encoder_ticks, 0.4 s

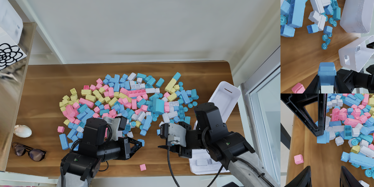R joints 19 61 39 -36 -45 -50, 195 -37 153, 13 79 -60, 99 -14 3, 35. L joints -19 58 32 -29 41 -27, 196 49 126, 21 -76 -62, -18 -65 74, 18. Camera 58 39 865, 40 -2 -92, -7 -100 -1
2264,2744,2497,1644,1540,1483,35,1836,2705,2414,1717,2509,1738,18

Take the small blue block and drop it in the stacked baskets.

2293,2751,2467,1696,1536,1536,35,1788,2671,2376,1803,2513,1585,4
